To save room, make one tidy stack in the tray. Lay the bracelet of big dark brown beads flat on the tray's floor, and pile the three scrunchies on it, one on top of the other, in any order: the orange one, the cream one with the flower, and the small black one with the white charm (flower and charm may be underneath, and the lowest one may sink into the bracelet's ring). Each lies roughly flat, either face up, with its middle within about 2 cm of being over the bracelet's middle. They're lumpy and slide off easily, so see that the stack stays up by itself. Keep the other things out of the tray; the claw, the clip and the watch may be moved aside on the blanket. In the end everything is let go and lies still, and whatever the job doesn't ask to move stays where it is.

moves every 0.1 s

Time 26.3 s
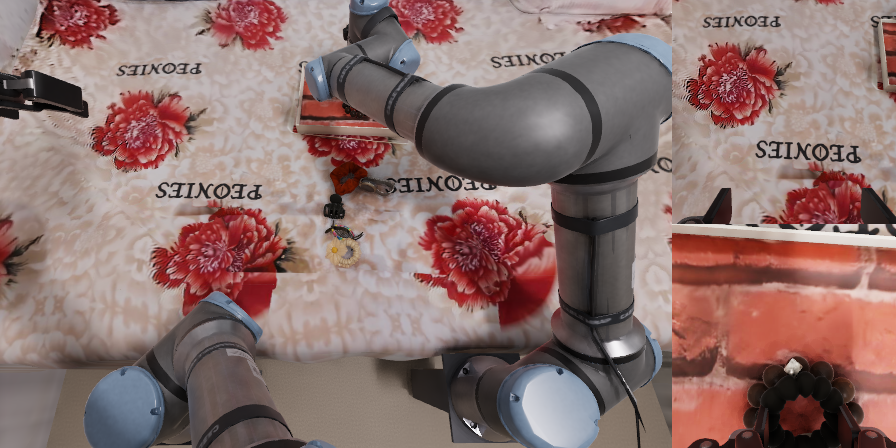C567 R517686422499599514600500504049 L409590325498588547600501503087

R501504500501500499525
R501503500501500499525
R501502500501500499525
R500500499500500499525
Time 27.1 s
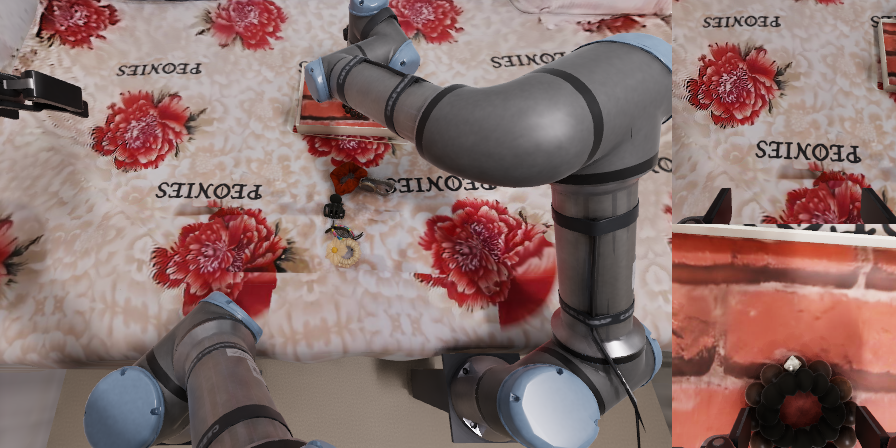C567 R518684421500599515600499504074 L409590325498588547600501503087

R500443494500500500514
R499433494500500500514
R499446496500500500514
R500461497500500500514
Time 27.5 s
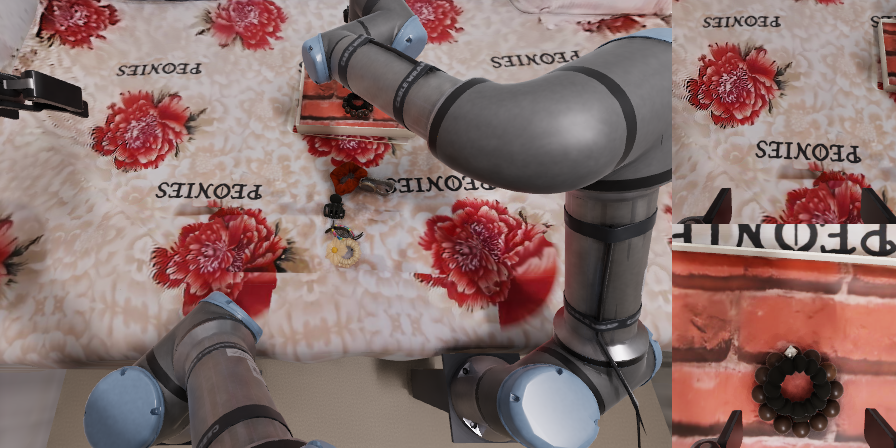C567 R518671420500599514600499504085 L409590325498588547600501503087

R500476498
R500486499
R500492499
R500494500
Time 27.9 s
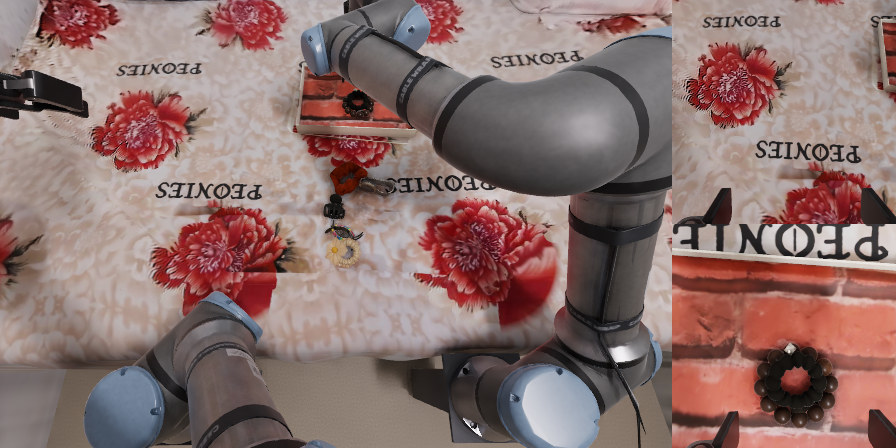C567 R518668420500599514600499503087 L409590325498588547600501503087

R499496500
R499496500
R499496500
R500496500
R500497500
R500497500
R500497500
hold
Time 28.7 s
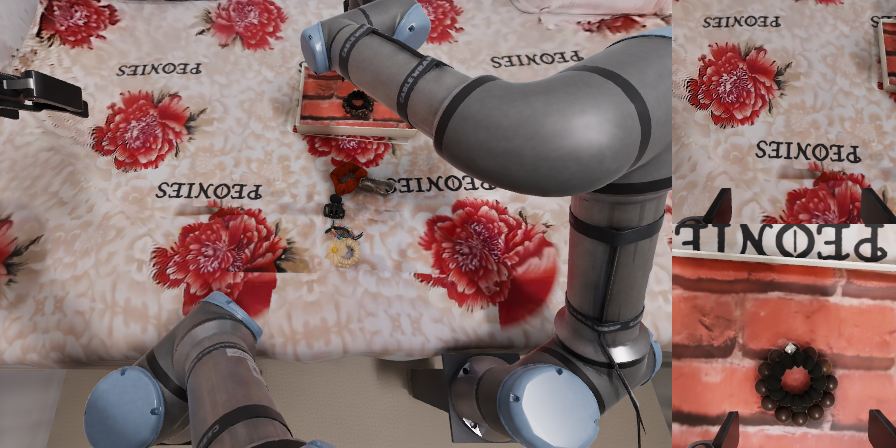C567 R518667420500599514600499503087 L409590325498588547600501503087

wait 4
R496500495
R486501481499501501500
R472501459498503501500
R457503432497506501500
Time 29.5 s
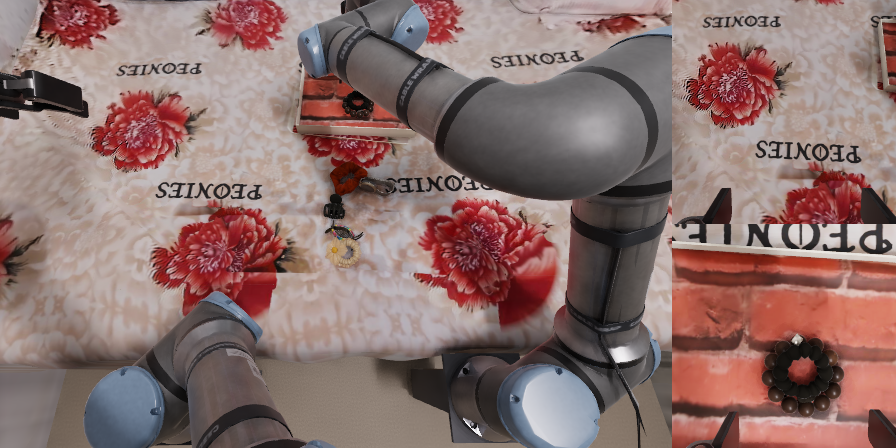C567 R515666416500599514600500503087 L409590325498588547600501503087

R445505404496509501500
R440507377495511500500
R453507398496509500500
R457510381496511499500
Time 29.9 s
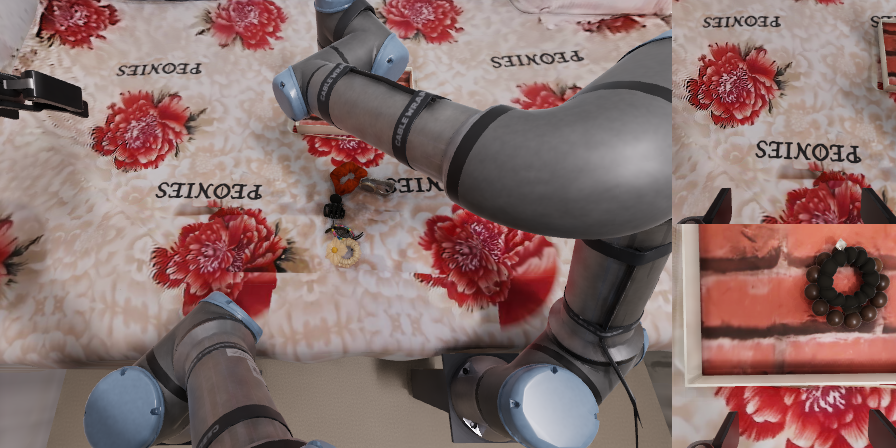C567 R501667391500599510600500495087 L409590325498588547600501503087

R466513367496512499500
R475512391497510499500
R483515376497511498500
R494519367497512498500
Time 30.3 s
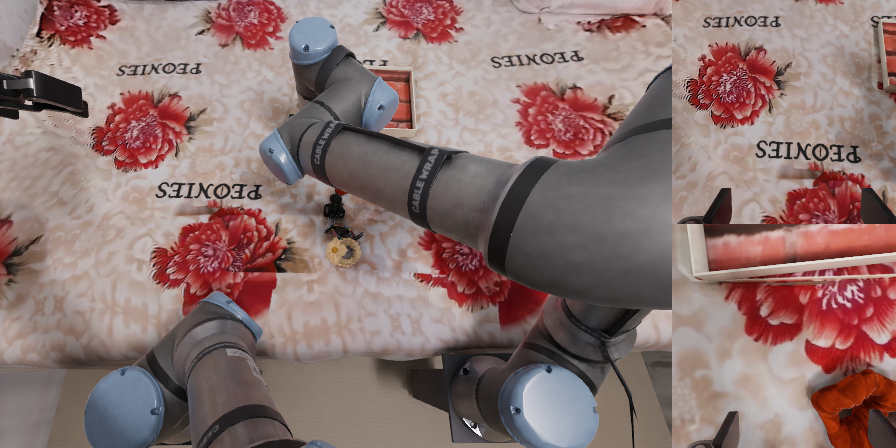C567 R494670362502600507599499486087 L409590325498588547600501503087

R499516393497509498500
R509520385498510497500
R519523385498511497500
R527525384498511497500
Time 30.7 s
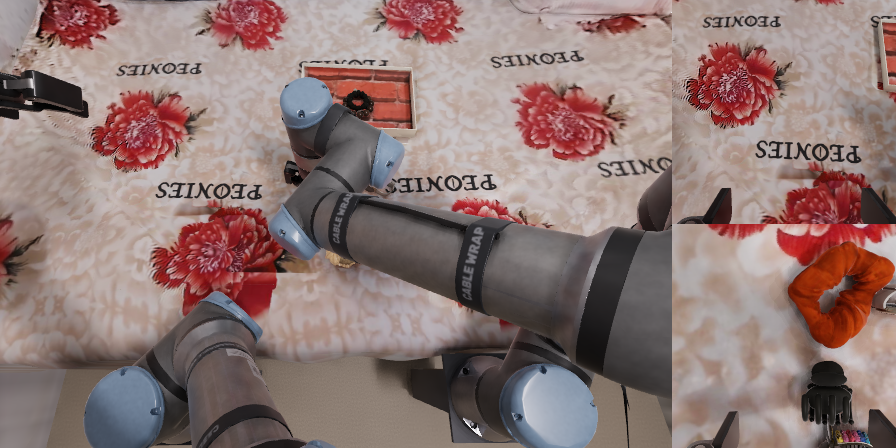C567 R495674334505600505597496477087 L409590325498588547600501503087

R533526391499511497500
R534524408499510497500
R529520432499507497500
R520514456500505498500
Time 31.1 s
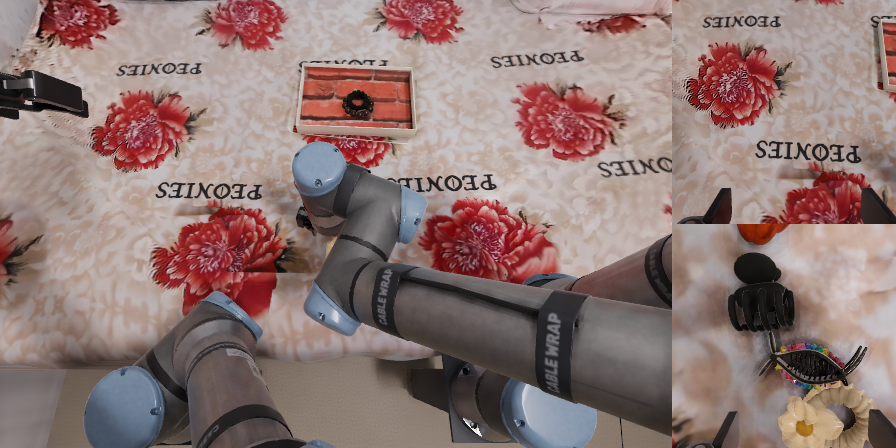C567 R503679311508600504595494470087 L409590325498588547600501503087

R513509475500503499500
R507505487
R504503494
R502502497
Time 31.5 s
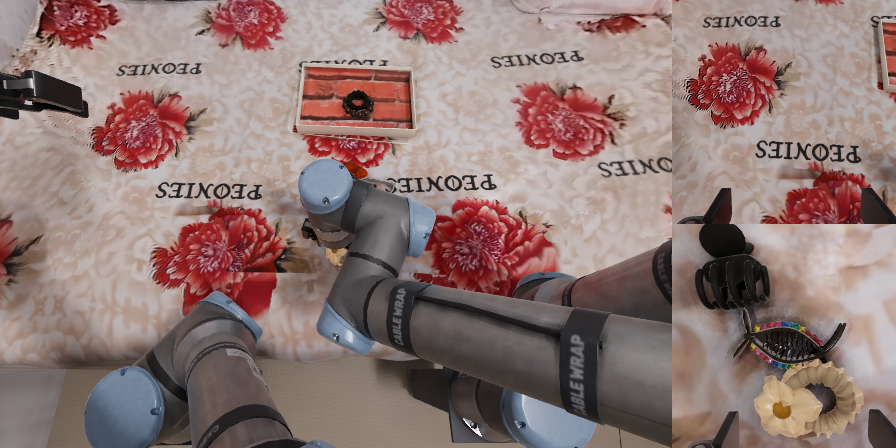C567 R505681307508600504594493468087 L409590325498588547600501503087

R501501498
hold
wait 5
R500500501500503500500
R500500501501506499500
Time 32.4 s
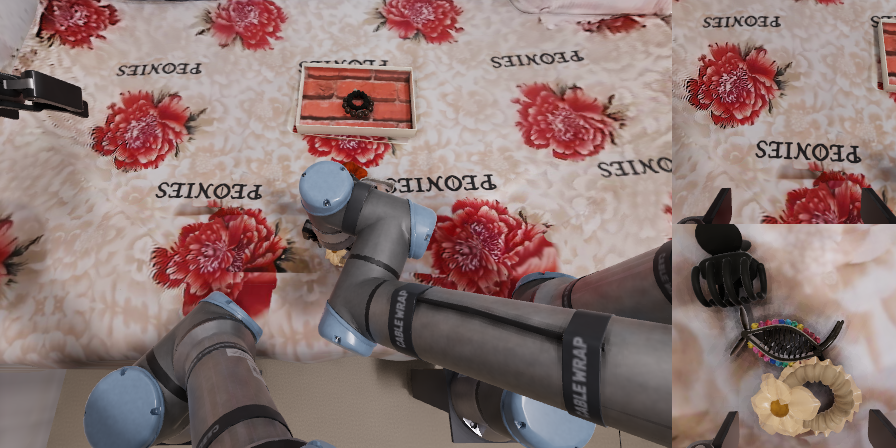C567 R505681306508600504594493467087 L409590325498588547600501503087

R499500500502511499500
R499499500504516499500
R499499499505520499500
R499498499506524499500
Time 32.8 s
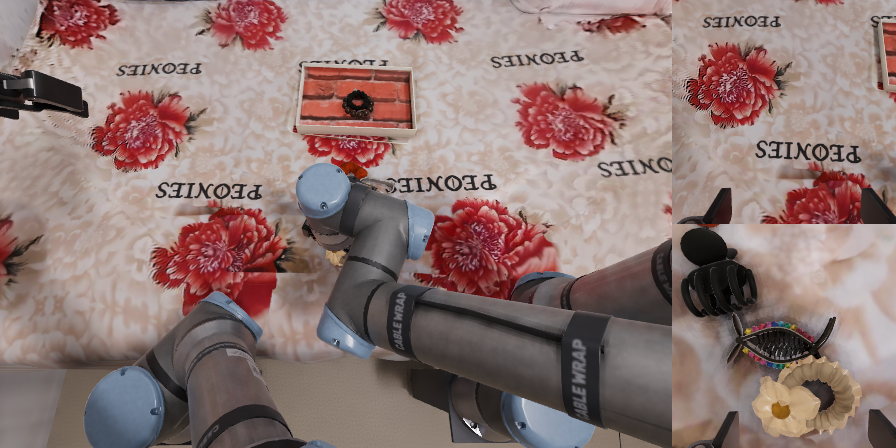C567 R505681306509599505590494456087 L409590325498588547600501503087

R499497499508528500500
R499497499509531500500
R499497499510534501500
R499496499510536501500
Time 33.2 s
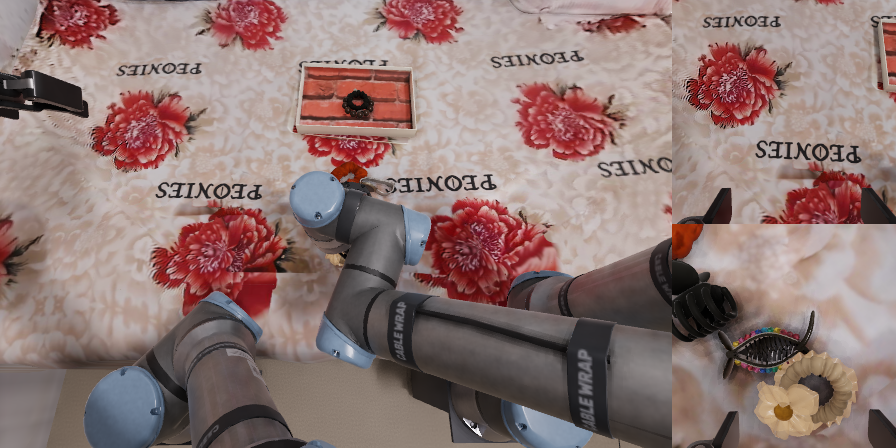C567 R505680306511599510576498435087 L409590325498588547600501503087

R499496499511537502500
R498496499511538503500
R498495499512539503500
R498495499512539504500
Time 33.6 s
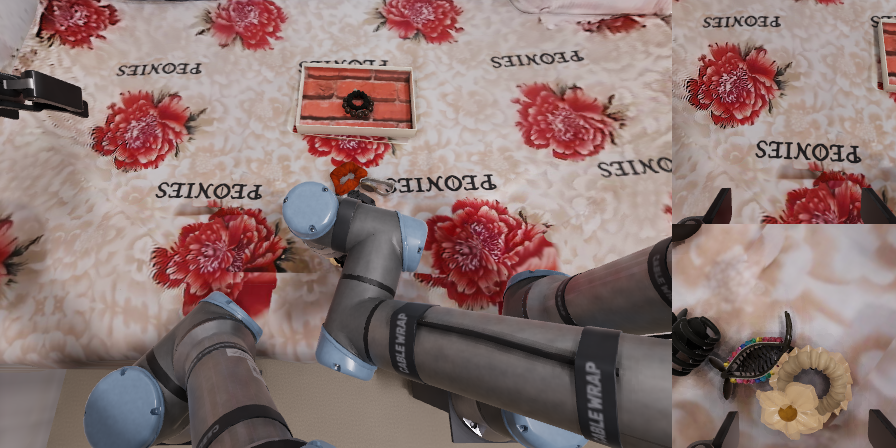C567 R504679306513598515552506415087 L409590325498588547600501503087

R498495499512539505500
R498495499512538505500
R497495499512536506500
R497495499512534506500
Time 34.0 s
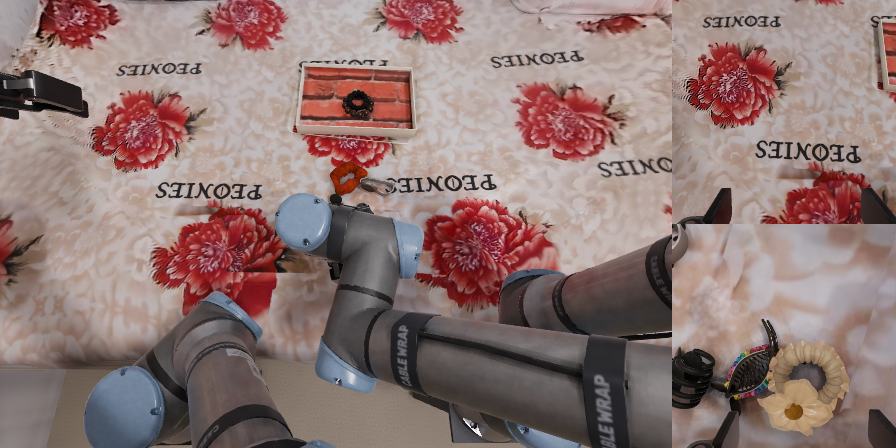C567 R503678306515597521522517404087 L409590325498588547600501503087

R497495499511532506500
R498495499510529506500
R498496499509525506500
R498496499508521505500
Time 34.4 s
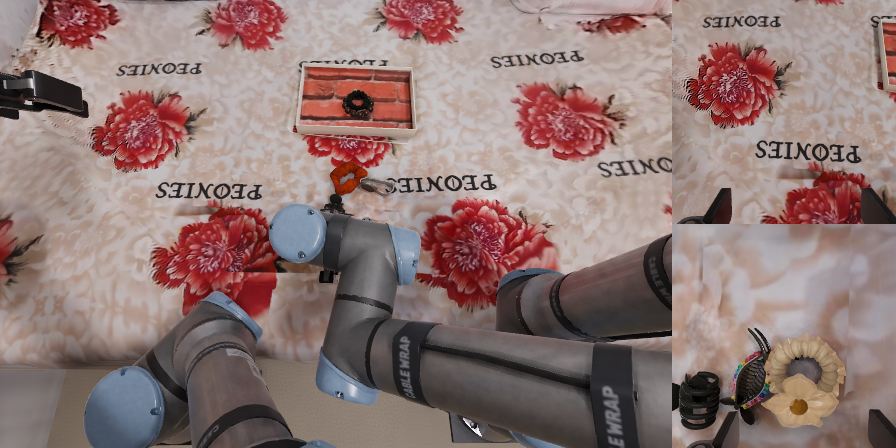C567 R503677305515596525497526403087 L409590325498588547600501503087

R499497500506517504500
R499498500505512503500
R500499500503508502500
R500499500502505501500
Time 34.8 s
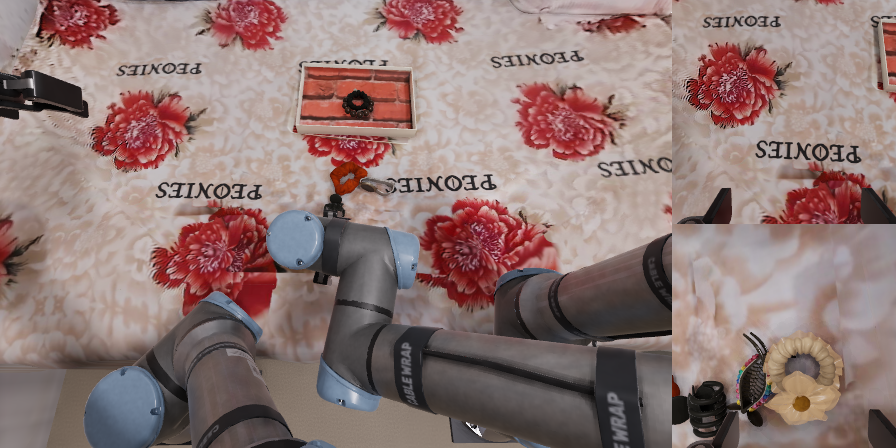C567 R502676305516595528485530406087 L409590325498588547600501503087

hold
hold
hold
hold
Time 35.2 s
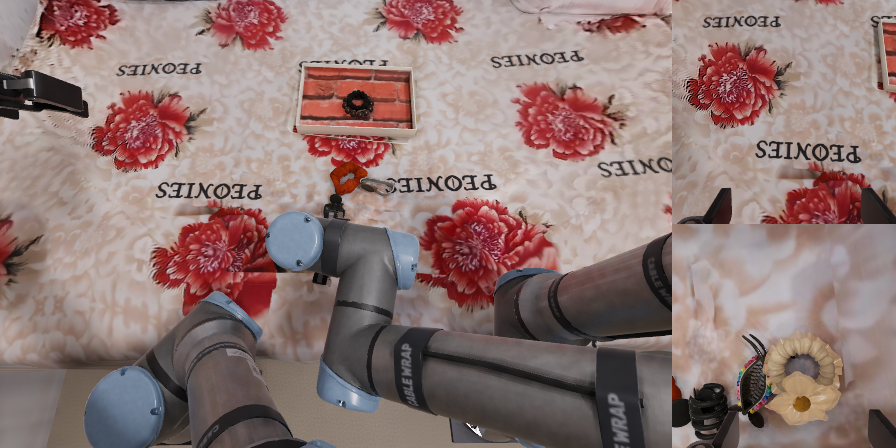C567 R502676305516595528483531406087 L409590325498588547600501503087

hold
R503505500499499504490
R507510501499498507490
R507510501499498508490
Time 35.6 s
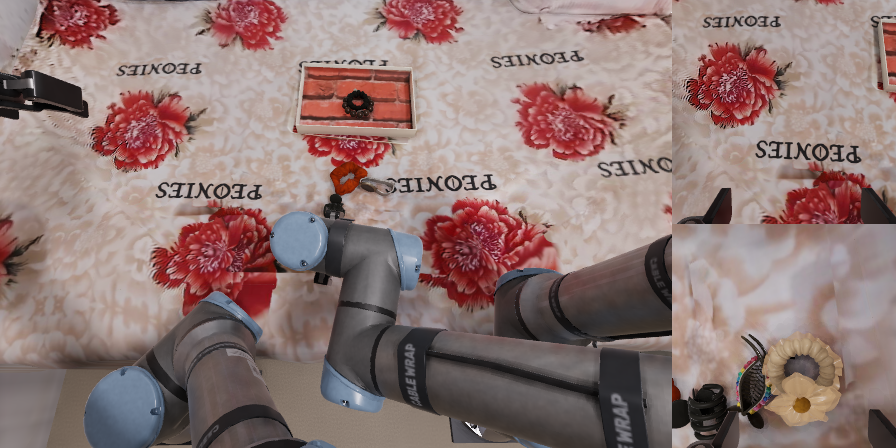C567 R503677305513595528483530406084 L409590325498588547600501503087

R508513502499498508490
R508515502499498509500
R506517503499498507500
R505519504499498505500
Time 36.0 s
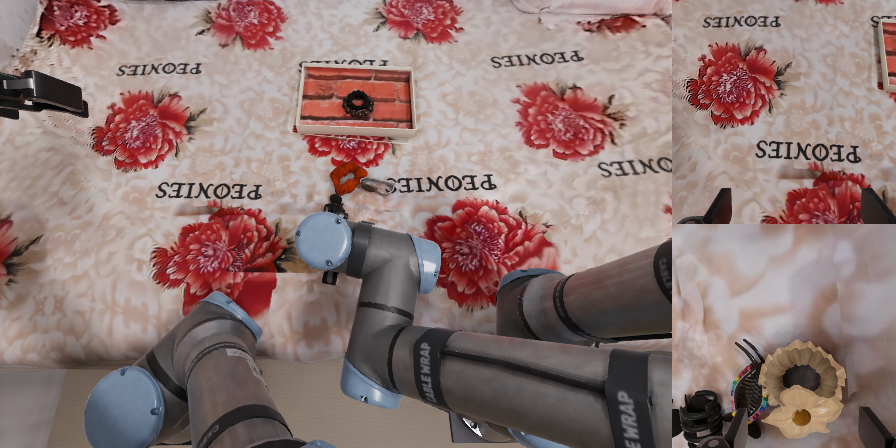C567 R504680306506596527482528406077 L409590325498588547600501503087

R503518504
R503518504
R502515504
R502512503
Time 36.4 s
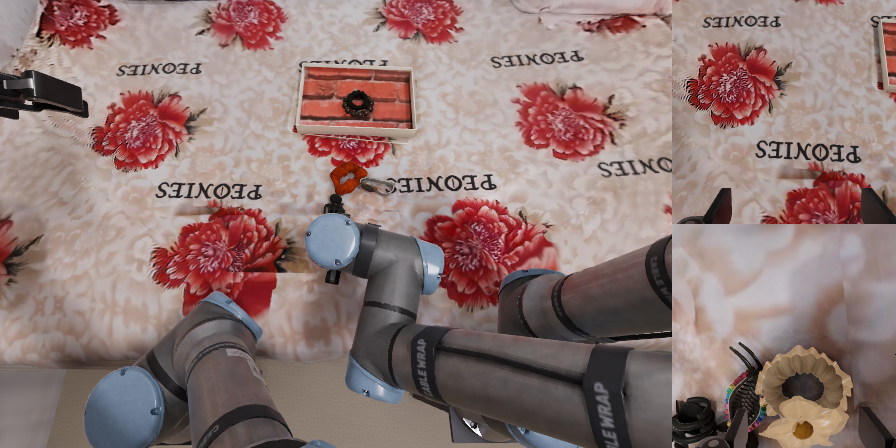C567 R505684307504596527483527405077 L409590325498588547600501503087

R501509502
R501507501
R501505501500500499492
R501503500500500499492
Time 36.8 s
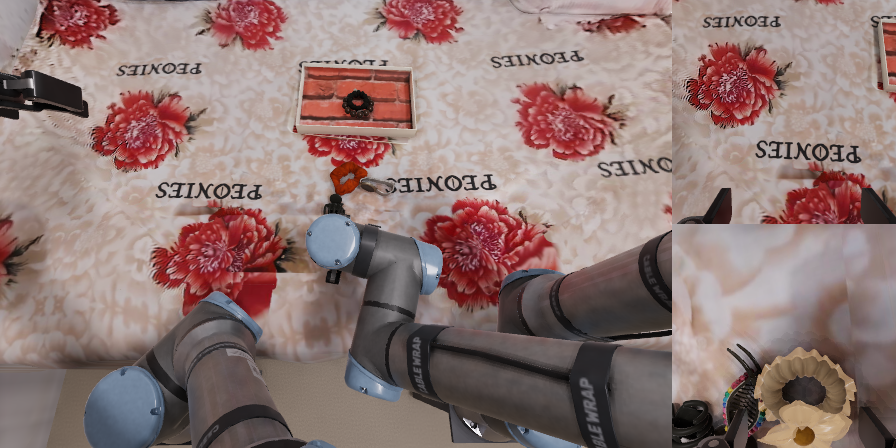C567 R505685307504596527483527405077 L409590325498588547600501503087

R501503500500500499460
R501502500500500500460
R501502500500500500460
R500501500500500500460
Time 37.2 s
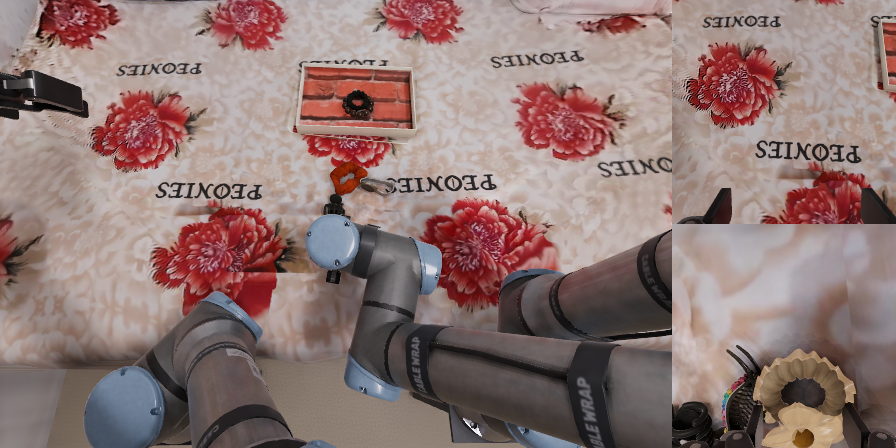C567 R505686308505596527483528405054 L409590325498588547600501503087

R500501500500500500460
R501501500500500500460
R501495500500500500460
R501489500500500500460
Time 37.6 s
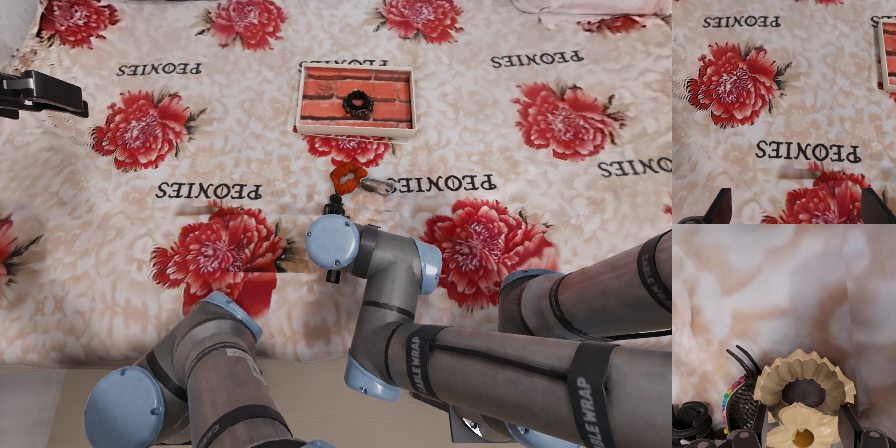C567 R505685308505596527483528405051 L409590325498588547600501503087

R501476503
R501464506
R502455515
R503450524
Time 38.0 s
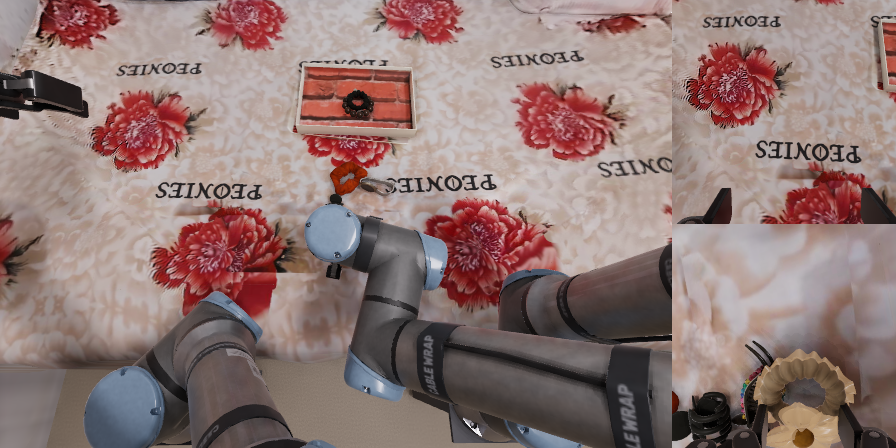C567 R505678309505596527482528406051 L409590325498588547600501503087

R503461521
R502473516
R502484510
R501492505
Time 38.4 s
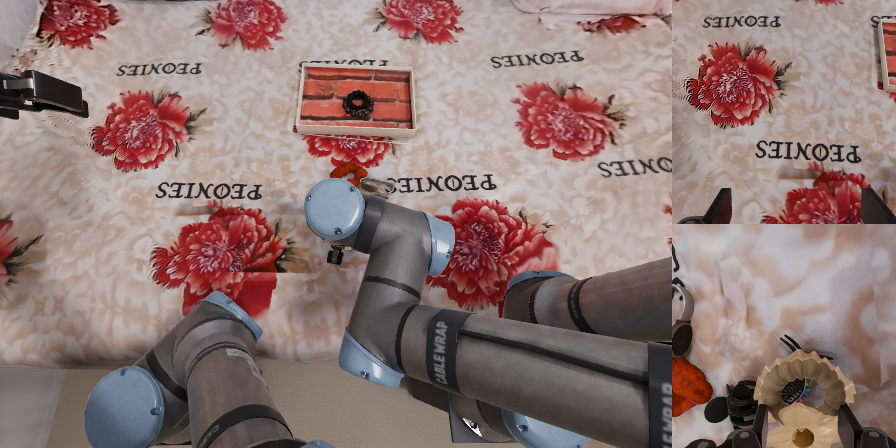C567 R506670313505596527482528406051 L409590325498588547600501503087

R500496502
hold
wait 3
R500500501
R498499503499498499490
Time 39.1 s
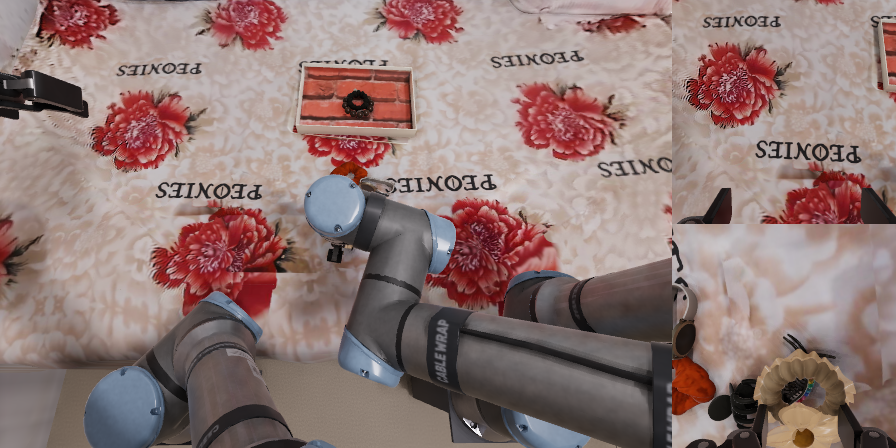C567 R506670314505596527483528405051 L409590325498588547600501503087

R496498506498497498490
R493497509498494497490
R491496513497492496490
R488494517496489495490
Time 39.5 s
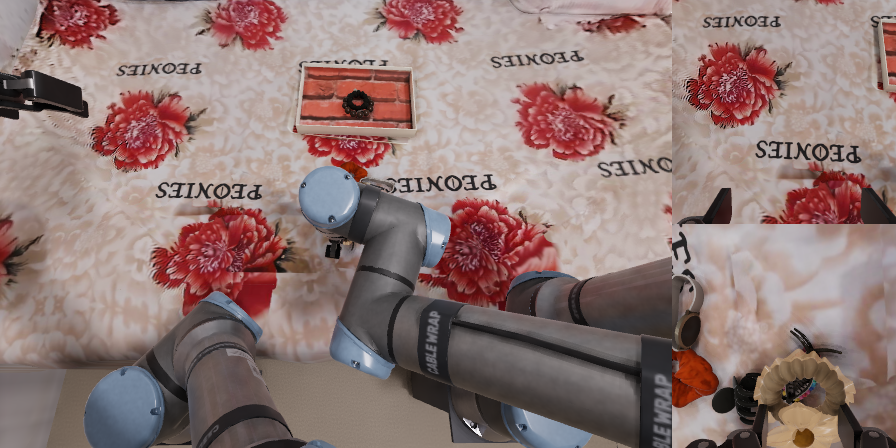C567 R504669316505596526487526404051 L409590325498588547600501503087

R486493521495487494490
R483491526494484494490
R482491531493482493490
R480490536492480493490
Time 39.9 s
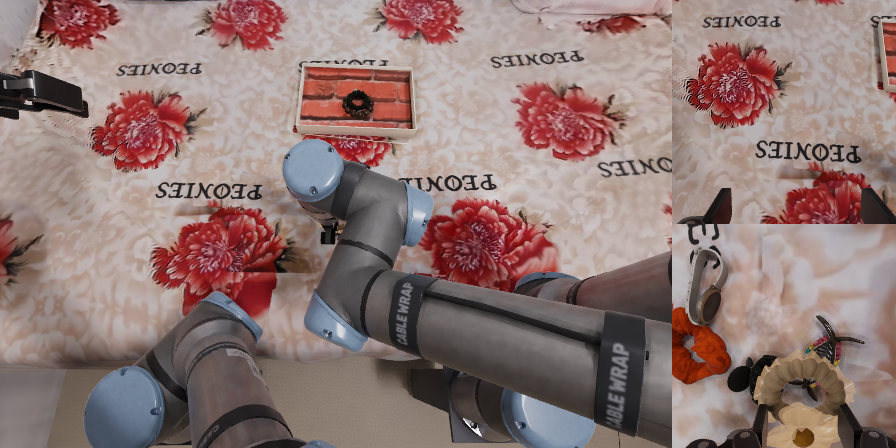C567 R500666321507597522501522402051 L409590325498588547600501503087

R480490540492478492490
R480491545491476492490
R481491549490475493490
R482492554489473493490
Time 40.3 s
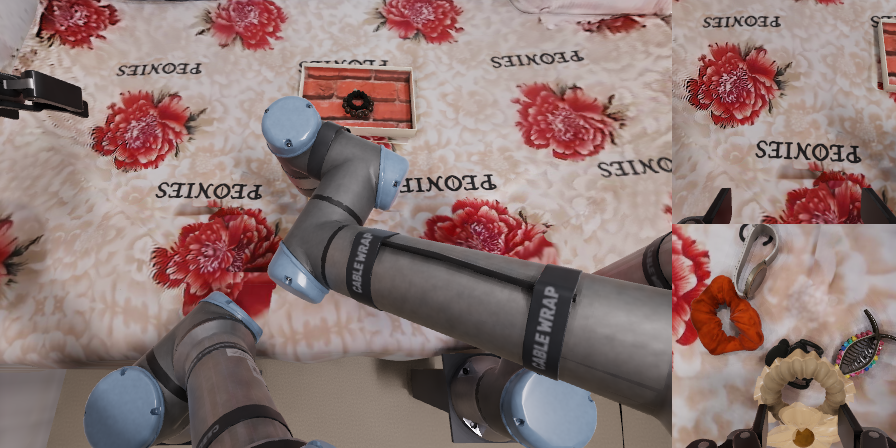C567 R495664332510598517521514403051 L409590325498588547600501503087

R483493558488472494490
R486494562488471495490
R489496565487470496490
R492498568487469497490
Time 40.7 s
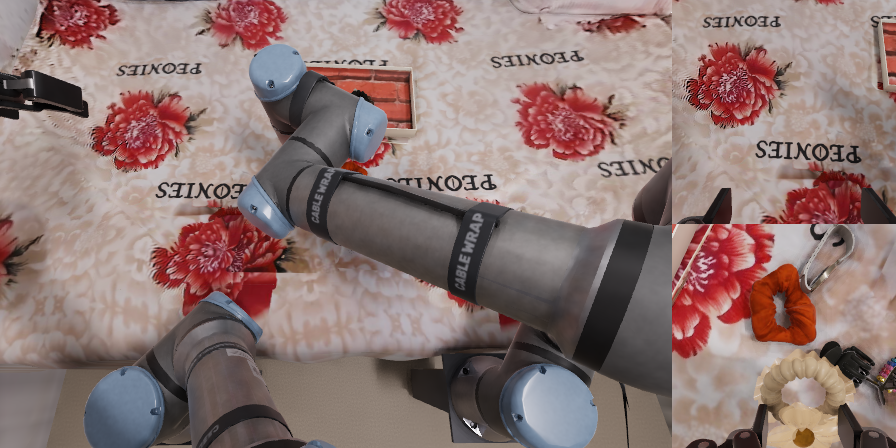C567 R491662346511599509544504410051 L409590325498588547600501503087

R496499570486469497490
R500501572486468498490
R504503573486468500490
R508505573487468501490
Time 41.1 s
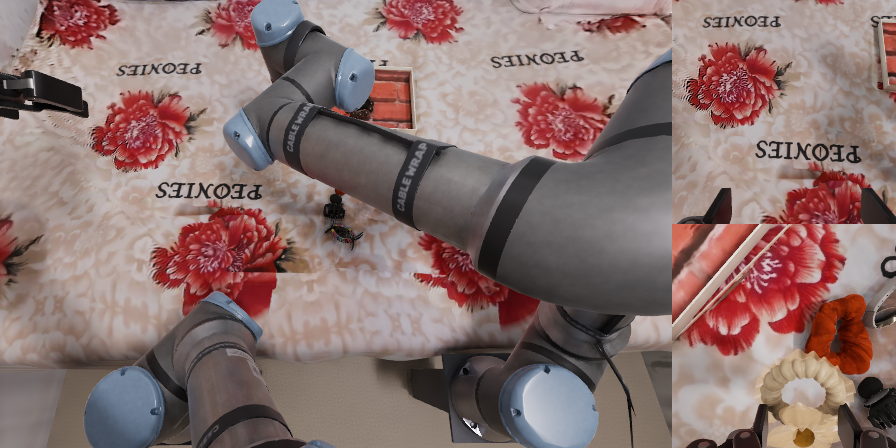C567 R491661363511599501566493425051 L409590325498588547600501503087

R513507573487468503490
R517508573487469504490
R521510571488469505490
R524511569488470505490
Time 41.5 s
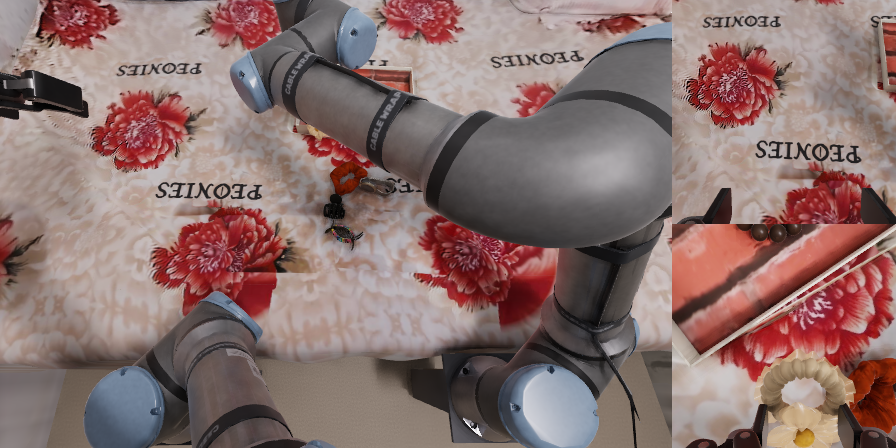C567 R494662381509599493583488446051 L409590325498588547600501503087

R528512566489471506490
R530513563490472507490
R532514559490473507490
R534515555491474508490
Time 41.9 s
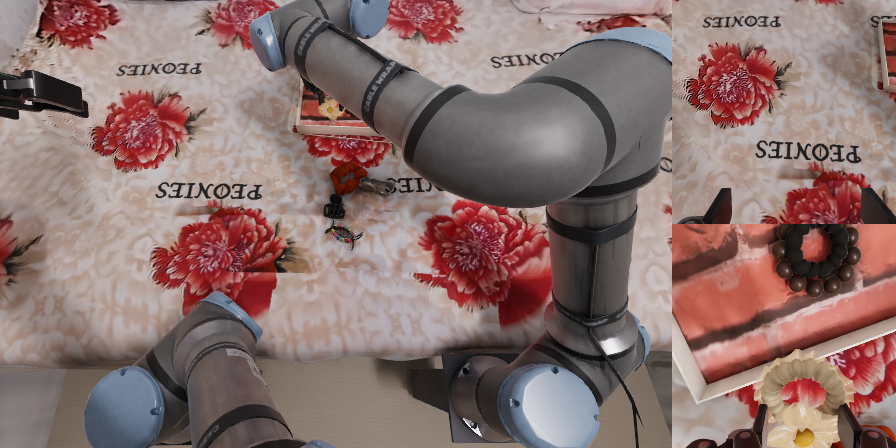C567 R500665396506599486594490468051 L409590325498588547600501503087

R535515551492476508490
R535515547493478508490
R534515542494480508490
R532514537495481508490
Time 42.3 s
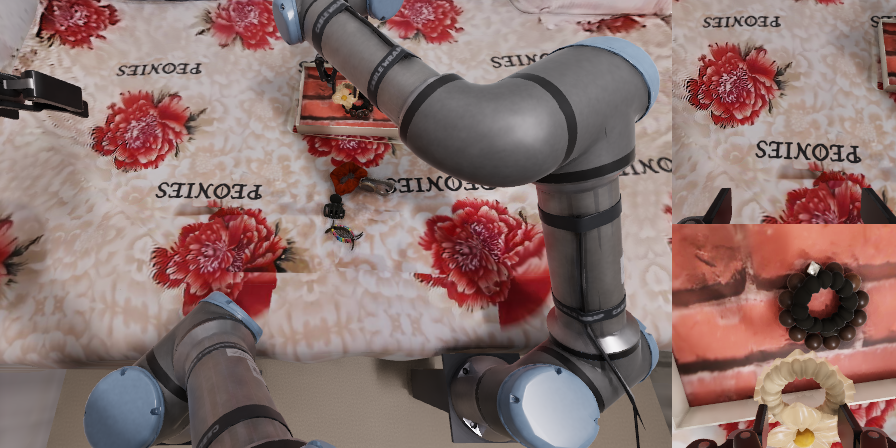C567 R508668408503598481599495487048 L409590325498588547600501503087

R529514532495483507490
R526512527496486506460
R523511522497488505461
R519509517497491504468
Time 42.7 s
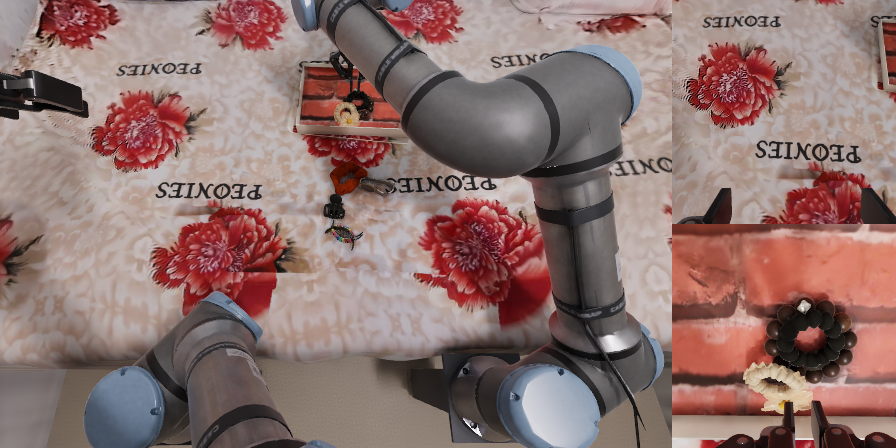C567 R515670415500598478600500500012 L409590325498588547600501503087

R500500500500500500484
R500500500500500500492
R497499497
R498499499
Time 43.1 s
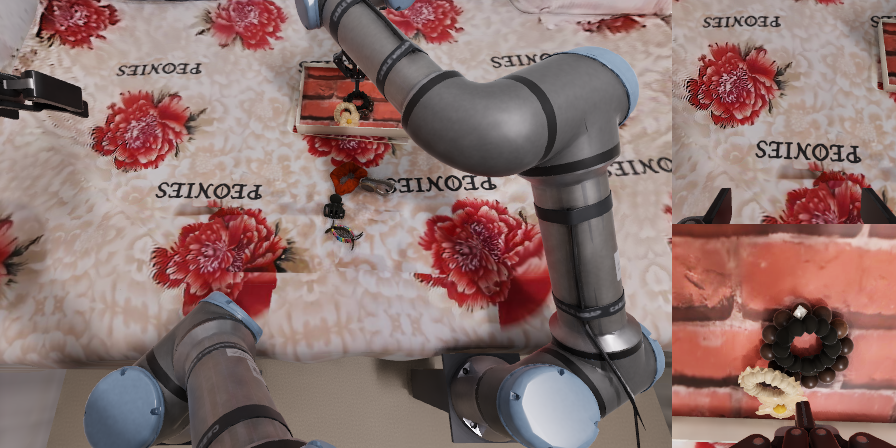C567 R515671416500597477600501501000 L409590325498588547600501503087

hold
hold
hold
R498502495503498499540
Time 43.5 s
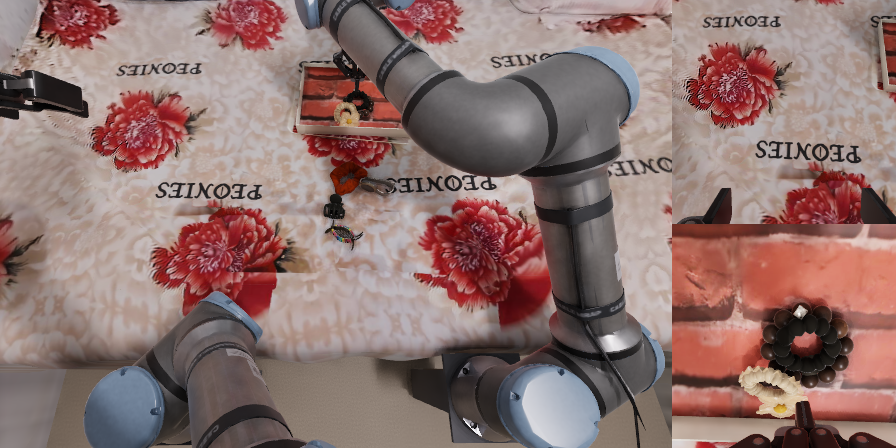C567 R515670416500597478600501501000 L409590325498588547600501503087

R496503490507496497540
R494504487508495497540
R493505484510494496540
R493506484510493496540
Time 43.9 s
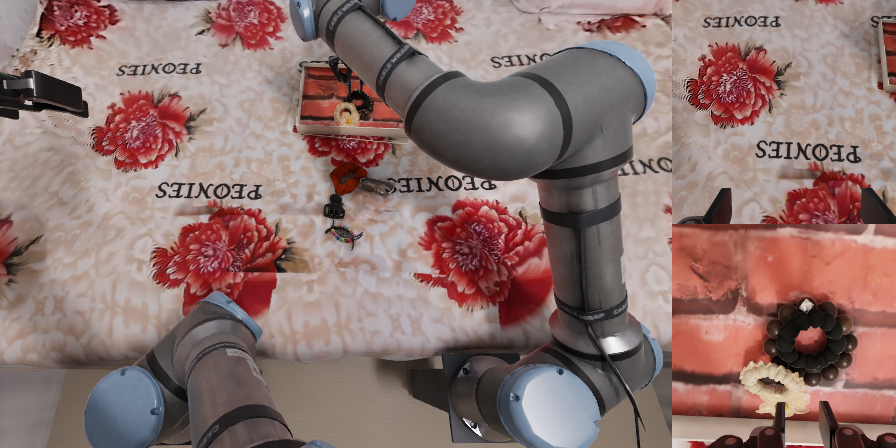C567 R514671413503599484600498505034 L409590325498588547600501503087

R494507484510493496540
R494507485509494496534
R495507486508494496534
R495508488508495497525
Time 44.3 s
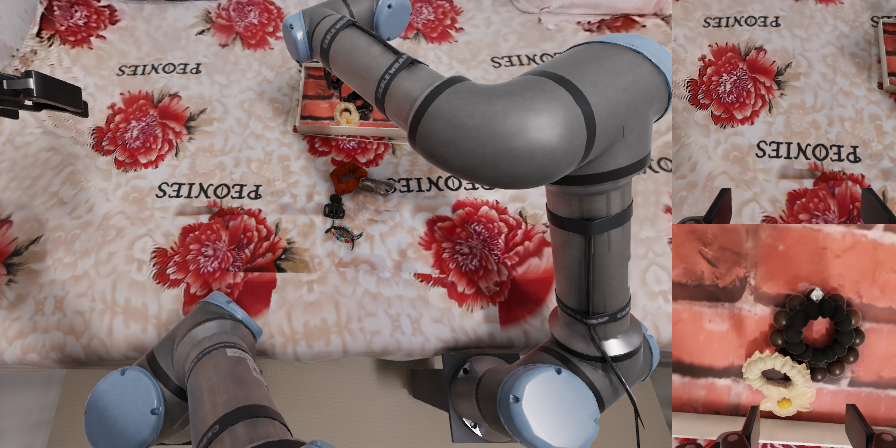C567 R513673409507599492599494510067 L409590325498588547600501503087

R496508489507495497512
R496507490506496498500
R497507491506496498500
R497506492505497498500
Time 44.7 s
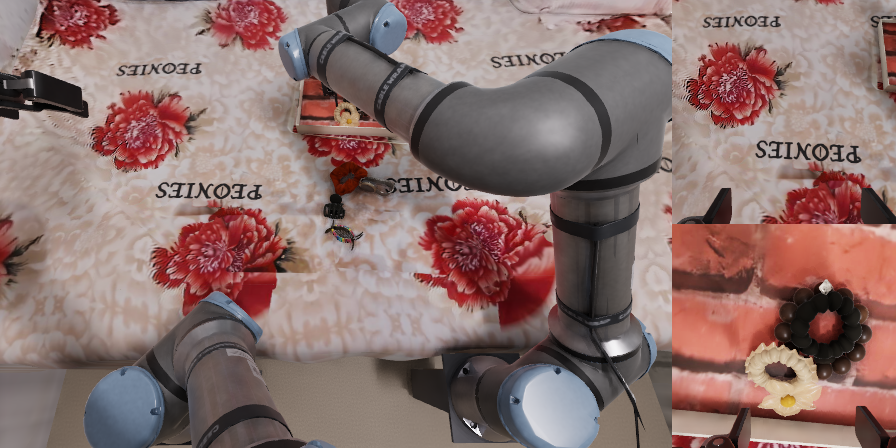C567 R512675407509600497599492513074 L409590325498588547600501503087

R497505492505497498500
R498504494503497498500
R498504494503498499500
R498504495503498499500
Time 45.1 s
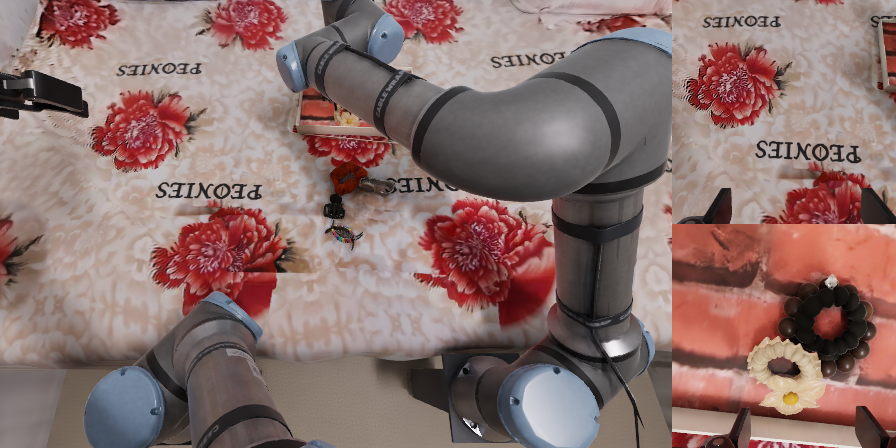C567 R511676405510599501598490515074 L409590325498588547600501503087

R498504496503498499500
R498504496502498499500
R498504496502498499500
R499503496
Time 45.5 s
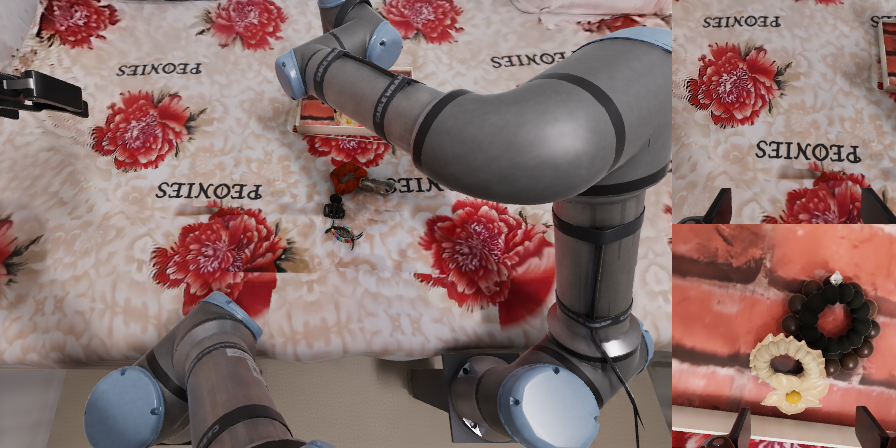C567 R511677404511599503598489516074 L409590325498588547600501503087

R499503497502499499500
R499503497
R499503497502499499500
R499503497
